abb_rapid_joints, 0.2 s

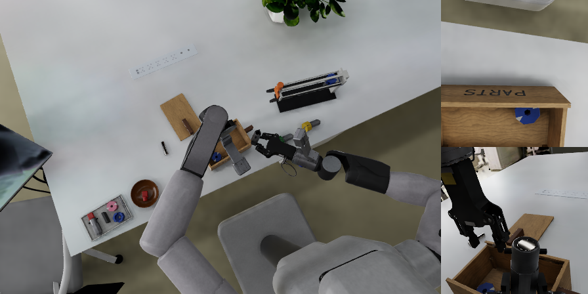R joints 10 50 -50 -109 54 -6 -6, 448 -44 156, 74 65 -18, 61 -76 -23, 25. L joints -88 18 103 -64 8 -34 -74, 507 85 127, 5 2 -100, -17 99 1, 48. Camera 283 172 1120, 20 -9 -98, -41 -91 0
T_ROB_R: MoveAbsJ [10.1,50.0,-50.2,-108.7,53.7,-5.6,-6.1], vmax, fine, tool0;
T_ROB_R: g_MoveTo 24.9;
T_ROB_L: MoveAbsJ [-87.6,18.4,102.9,-63.9,8.1,-33.9,-73.8], vmax, fine, tool0;
T_ROB_L: g_MoveTo 47.6;

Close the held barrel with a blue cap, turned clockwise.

T_ROB_R: g_MoveTo 12.0;
T_ROB_L: MoveAbsJ [-87.5,12.5,104.7,-55.4,4.5,-33.5,-78.6], vmax, fine, tool0;
T_ROB_L: g_MoveTo 48.3;
